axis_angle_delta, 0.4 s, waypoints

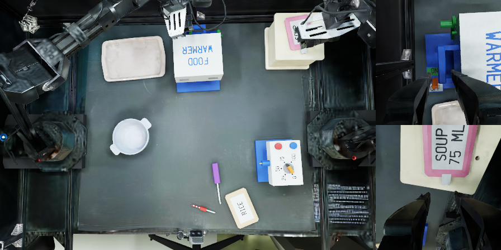R 271 -325 175, 1 3 -100, 21 -98 -3, 32. L 348 13 151, 3 -45 -89, -100 -5 -1, 25. Camera -9 5 871, 7 2 -100, -1 -100 -2

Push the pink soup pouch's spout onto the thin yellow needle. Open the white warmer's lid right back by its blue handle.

right position: -0.2 -1.2 -0.8; rotation: -0.71 0.41 -0.58 3.6; gripper: 3.2
left position: 0.0 -0.2 0.2; rotation: -0.65 -0.74 -0.18 0.3; gripper: 2.4
